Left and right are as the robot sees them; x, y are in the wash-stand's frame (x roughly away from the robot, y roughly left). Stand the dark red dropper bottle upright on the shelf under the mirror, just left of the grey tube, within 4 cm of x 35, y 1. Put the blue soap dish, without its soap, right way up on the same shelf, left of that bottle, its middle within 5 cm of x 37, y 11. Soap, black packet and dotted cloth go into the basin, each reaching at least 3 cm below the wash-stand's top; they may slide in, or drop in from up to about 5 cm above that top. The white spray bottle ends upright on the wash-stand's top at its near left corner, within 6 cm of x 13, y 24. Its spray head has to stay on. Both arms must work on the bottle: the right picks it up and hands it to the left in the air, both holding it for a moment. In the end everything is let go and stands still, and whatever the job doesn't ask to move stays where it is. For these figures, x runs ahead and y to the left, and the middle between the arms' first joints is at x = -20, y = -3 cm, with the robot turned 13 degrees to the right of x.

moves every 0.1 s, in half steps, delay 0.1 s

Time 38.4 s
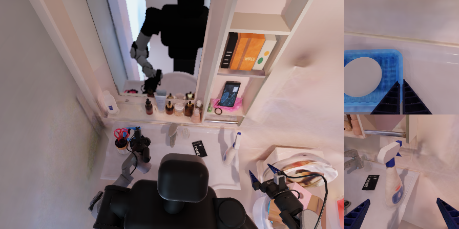C558 R605754331469529591595501532104e594704215 L448809401490550586599500512006e418775288

L542456500
L546464498
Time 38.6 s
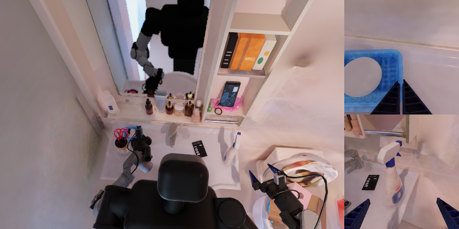C558 R605754331469529591595501532104e594704215 L451806401490550586599500512006e419776290

L531480499
L511490501
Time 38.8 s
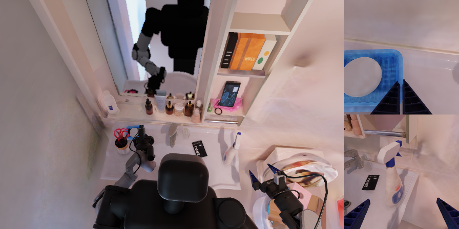C558 R605754331469529591595501532104e594704215 L454803401490550586599500512006e421776291

hold
hold
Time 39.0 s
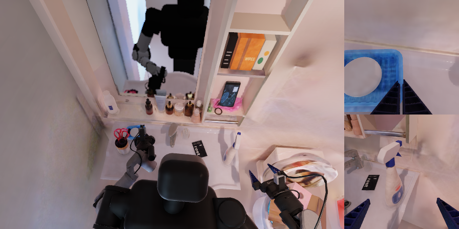C558 R605754331469529591595501532104e594704215 L456802401490550586599499511006e422777291

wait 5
L522490491506504492495
L545482484512508486495
L572468461515514468495
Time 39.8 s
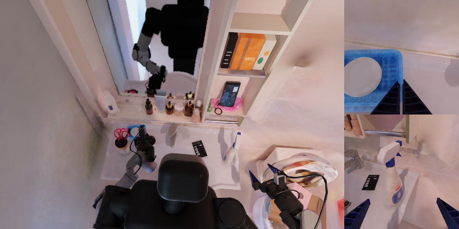C558 R605754331469529591595501532104e594704215 L458801400493547588599496510006e422777289

L585454444517518455495
L576438422512518444495
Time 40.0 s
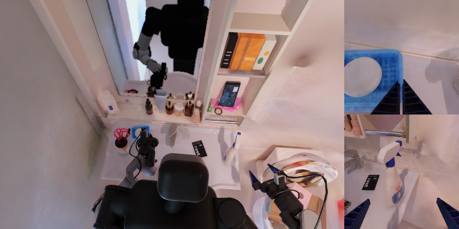C558 R605754331469529591595501532104e594704215 L466796396504542591598482504006e421777284

L566432408505520436495
L553434400496520428495
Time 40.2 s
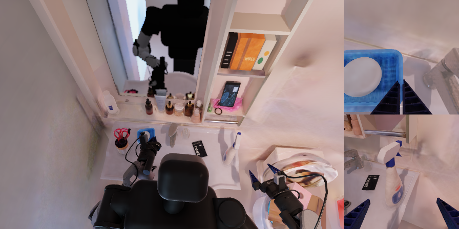C558 R605754331469529591595501532104e594704215 L474790387520536591592461496006e418776275

L544444392487520424495
L534478395474516422495
